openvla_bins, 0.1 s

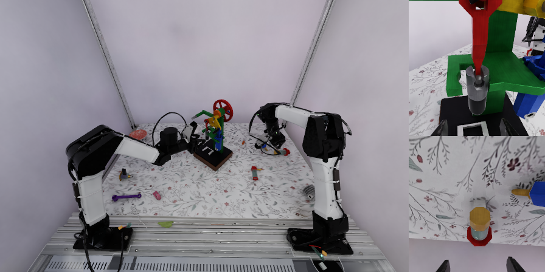R 397 48 817, 42 65 63, -17 -63 76, 50. L -18 15 765, 78 -25 57, 61 49 -62, 47. Camera 666, -2 -77 -64

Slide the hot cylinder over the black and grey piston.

131 133 134 129 127 128 136 128 128 128 128 128 128 126
